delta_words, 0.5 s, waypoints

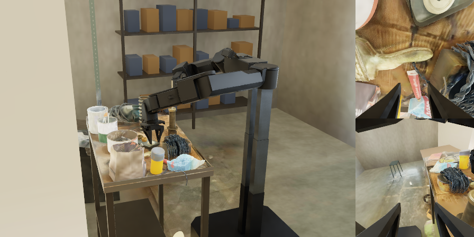R 69 577 1894, 34 20 -92, -94 16 -31, 49. L -109 693 1588, 10 99 -14, 87 -2 50, 38. Camera 767, 0 34 94, 100 0 0

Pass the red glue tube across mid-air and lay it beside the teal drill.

R right 0 tipaway 0 open 1 L right 18 down 8 near 43 tipnear 2 ccw 6 tipright 7 close 1
